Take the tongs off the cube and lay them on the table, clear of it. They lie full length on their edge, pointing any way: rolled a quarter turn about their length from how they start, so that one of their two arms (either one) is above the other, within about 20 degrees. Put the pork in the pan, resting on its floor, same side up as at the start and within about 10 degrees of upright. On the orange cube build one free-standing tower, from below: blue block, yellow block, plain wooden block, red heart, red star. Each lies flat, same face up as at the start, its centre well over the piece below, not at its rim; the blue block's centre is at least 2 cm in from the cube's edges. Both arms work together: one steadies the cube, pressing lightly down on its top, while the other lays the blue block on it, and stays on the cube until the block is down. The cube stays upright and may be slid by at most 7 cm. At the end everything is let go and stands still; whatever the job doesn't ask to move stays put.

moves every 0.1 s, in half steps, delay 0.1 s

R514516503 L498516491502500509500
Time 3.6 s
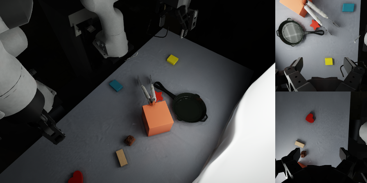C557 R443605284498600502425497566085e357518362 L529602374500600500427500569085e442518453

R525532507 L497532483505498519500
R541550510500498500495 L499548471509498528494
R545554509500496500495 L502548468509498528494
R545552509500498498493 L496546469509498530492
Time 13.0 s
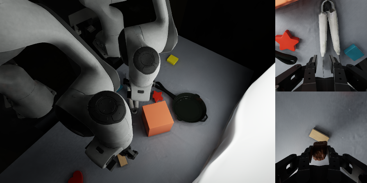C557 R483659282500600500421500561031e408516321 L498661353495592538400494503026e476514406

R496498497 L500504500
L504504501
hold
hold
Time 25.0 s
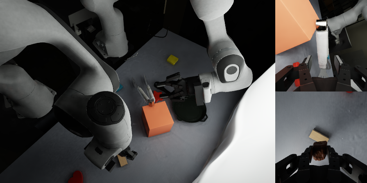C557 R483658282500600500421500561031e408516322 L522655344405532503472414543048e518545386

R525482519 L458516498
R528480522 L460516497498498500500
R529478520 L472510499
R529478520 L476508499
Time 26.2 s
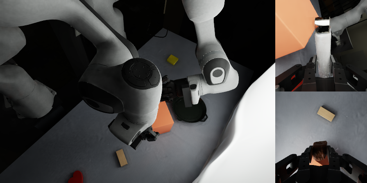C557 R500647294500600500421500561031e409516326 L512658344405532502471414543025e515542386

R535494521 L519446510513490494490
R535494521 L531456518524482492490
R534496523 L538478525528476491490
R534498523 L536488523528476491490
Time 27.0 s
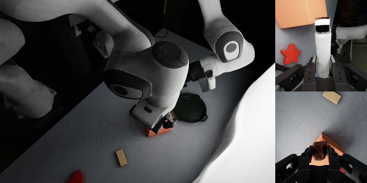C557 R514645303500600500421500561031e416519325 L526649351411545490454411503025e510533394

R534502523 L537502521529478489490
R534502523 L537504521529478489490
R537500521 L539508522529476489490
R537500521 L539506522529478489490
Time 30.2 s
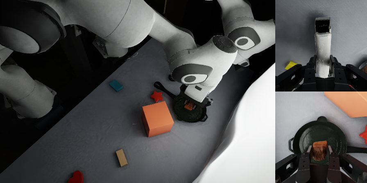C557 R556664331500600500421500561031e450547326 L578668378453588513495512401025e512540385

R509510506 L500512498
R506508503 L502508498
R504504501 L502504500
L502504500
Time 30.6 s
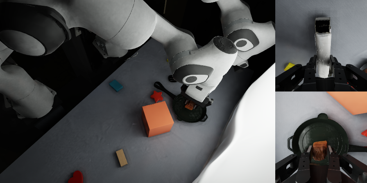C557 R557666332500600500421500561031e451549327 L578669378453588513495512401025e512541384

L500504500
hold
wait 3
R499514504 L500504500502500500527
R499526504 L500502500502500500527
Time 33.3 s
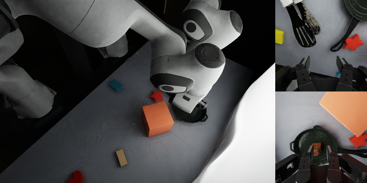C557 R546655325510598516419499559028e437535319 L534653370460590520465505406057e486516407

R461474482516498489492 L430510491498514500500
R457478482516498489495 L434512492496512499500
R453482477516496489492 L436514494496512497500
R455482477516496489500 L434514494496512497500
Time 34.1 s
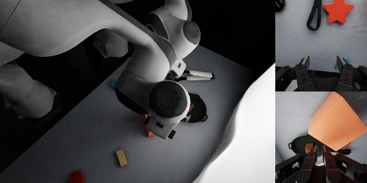C557 R530647315523589539416498555011e420525310 L507658367466591524447503415057e479512416

R455494477516498489500 L432516491496512499500
R455494477518498489500 L432516491496512499500
R455494477519496487495 L435516490496512499500
R456496475516496489495 L436514492498512500500
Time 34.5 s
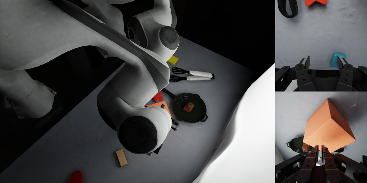C557 R521646310530581550415499552008e414524306 L493661365469592525439501420057e477512416

R472498489509498494500 L460508495498506500500
R480496496507498495500 L468508496498504500500
R484496497507500495500 L470508498498506500500
R476498489509500496500 L460510497498508500500
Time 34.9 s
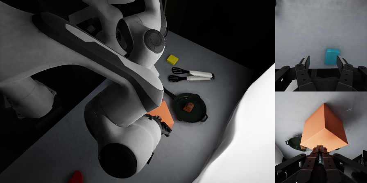C557 R516646307533576556414500551004e410524303 L485663363471592525435500424057e475512415

R480500488507500495490 L468508496
R490498498 L480506498500504500500
R494500501502500498497 L484504499
R492500500 L482504497500504500500
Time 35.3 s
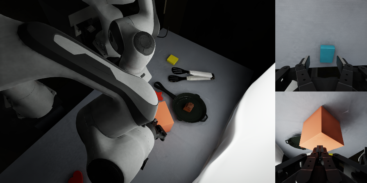C557 R513646304534573559414500550001e408523302 L479664363472593525432499427057e474512414

R491500496502500498500 L484506497
R492498499 L486506499498502500500
R492498499504500499499 L486506499498504500500
R494498501 L487504502
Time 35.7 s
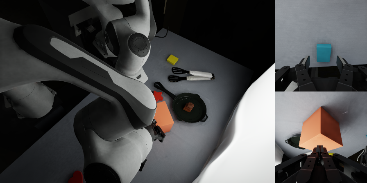C557 R512646304535572560413500550002e408523302 L476665362473593525431499428057e473512414

R496500499 L494500501
hold
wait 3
R500508502 L495516507
R500514502 L490532512500502500500
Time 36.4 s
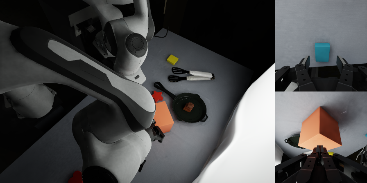C557 R511646304535571561413499550002e408524301 L475665362473593525430499429057e472512412

R502520502 L487546514
R502520502 L486544510
R500516500 L491532506
R500512498 L493524505
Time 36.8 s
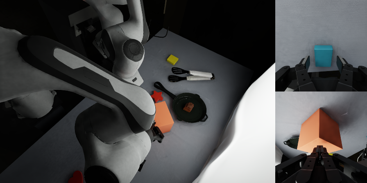C557 R511649304535571562414499550002e408525299 L472673365473593526429499429057e471514405

R498510498 L495514503500502500460
R500508498 L496506501500502500460
R500508500 L498500498500500500460
R500508498 L500500498500500500460
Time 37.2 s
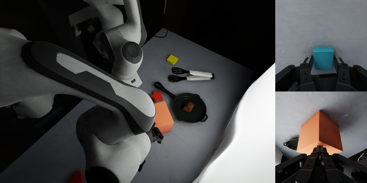C557 R511651304535571561414499550002e409526298 L472676365473593526429499430041e470515402

R500508498 L500500500500500500462
R500508498 L500500500500500500462
R500506498 L500480498500500500462
R500504498 L502458498
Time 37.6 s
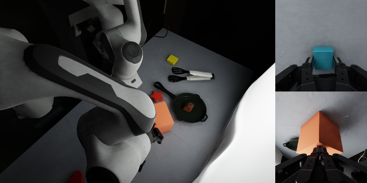C557 R511652304535570562414499550002e409527297 L472675365473593526429499430038e470515403

R498504498 L515444487500492500490
R498504498 L528446479500484500490
L541462467502482500490
L542468463502480500490
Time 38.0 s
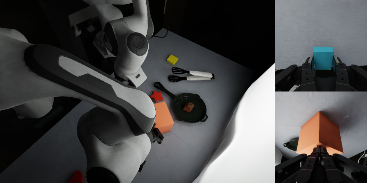C557 R511652304535571561414499550002e409527297 L476665361471593523435499424038e473512413

L542470459502480500490
L544470461502480500490
L542470461502480500490
L542470461502480500490
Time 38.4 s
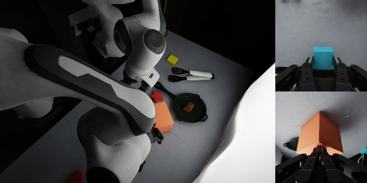C557 R511652304535571561414500550002e409527297 L485659353468593519447499415038e475512414

L542470461502480500490
L544470460500480500490
L542470459500480500490
L540472461502478500490
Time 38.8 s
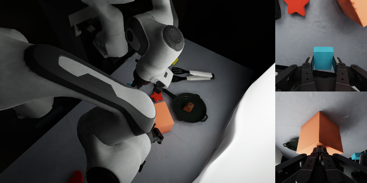C557 R511652304535571561414500550002e409527297 L494652344466593513461499408038e476512413

L542474459502478500490
L545476458502478500490
L545482458500478502490
L545486456500478502490
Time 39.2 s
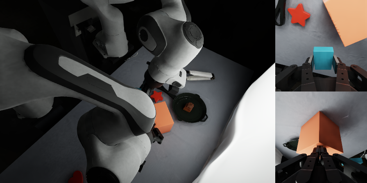C557 R511652304535571561414500550002e409527297 L503647336464593508477499403038e477513410

L547490454500476500490
L545494456502478500490
L526496472502488500490
L521498477502490502490
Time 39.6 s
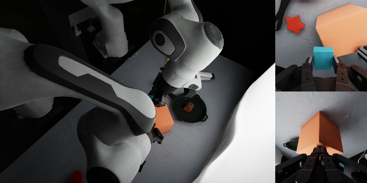C557 R511652304535571561414500550002e409527297 L512645327463593502492499400038e479515404

L523498478500488500490
L527498475500488500490
L520500481502490500490
L513498484500492502490
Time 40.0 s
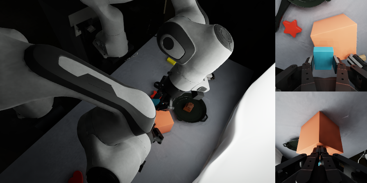C557 R511652304535571561414500550002e409527297 L517645323463593499500499400038e480517401

L513498486500494500490
L512498490500494500490
L510500490502494500490
L510498488500494502490
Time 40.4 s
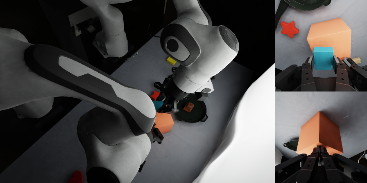C557 R511652304535571561414500550002e409527297 L519645320463593497505499400038e481518399

L512500488
L507500493500498500490
hold
hold
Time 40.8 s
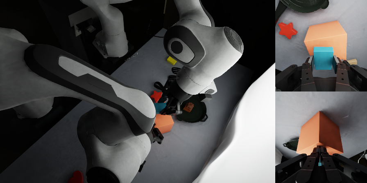C557 R511652304535571561414500550002e409527297 L521645319463593496508499400038e481519397

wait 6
L498508498
L498520498
L498526498
L501524496
L501514496
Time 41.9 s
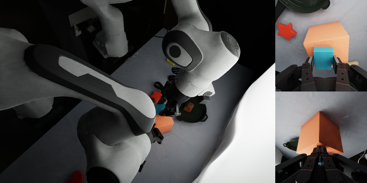C557 R511652304535571561414500550002e409527297 L521648319463593497508500400038e481519395

L501510496
L500508498500500502515
L500506498500500502515
L501502496500500500515
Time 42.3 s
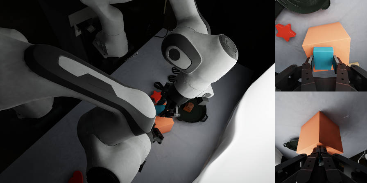C557 R511652304535571561414500550002e409527297 L521650319463593497508500400040e482520394

L501500496500500500510
L500478500
L503458505
L509454530498506498500
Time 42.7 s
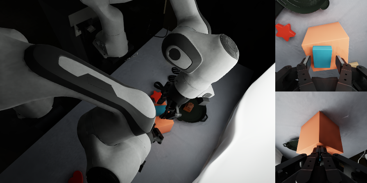C557 R511652304535571561414500550002e409527297 L521648318463593497508500400053e482519395

L514470554497512495500
R498486498 L517500570497516493500
R498468498 L518510568498516491500
R487456481 L518512565498516491500
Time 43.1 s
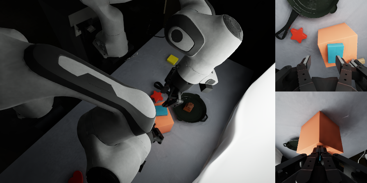C557 R511651304535571561413500550002e409526298 L524643329466594498499498400053e481516405

R478456467 L518512566498516491500
R465476457496494499499 L520510567498514491506
R461492456490486500499 L518510566498514491506
R467504467483480503514 L518510566496516491505
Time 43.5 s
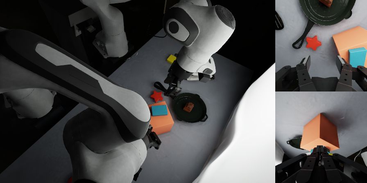C557 R507645297534572560412501547002e406523302 L528646342472596501488497401057e481513412

R472510476479478502506 L520510569496516491500
R472516485477476502508 L520510569497516493500
R472520485477476502500 L518510566497516493500
R472520485477478504508 L518510565498516491500
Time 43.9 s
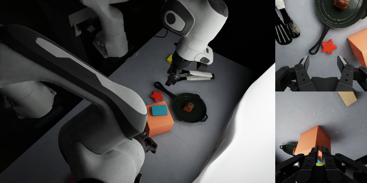C557 R501648292524581554405507531011e406522303 L532648356477597502476496403059e481512421

R475520483477478502505 L518512566496516491500
R472520485477476502508 L518510566498516491500
R472520485477476502505 L520510567498514491500
R473520483477478504508 L518510565498516491506
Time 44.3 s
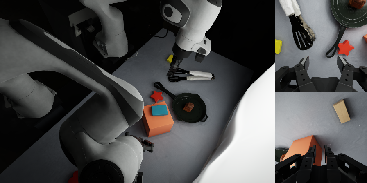C557 R496652289514589543401510513020e406521305 L537650370483599502464496407059e480511429

R473520483477478502505 L516512566495516493506
R473520483477478502508 L518512566495516493506
R473520483477478502505 L518510566498516491500
R472520485477476504508 L518512565498516491500
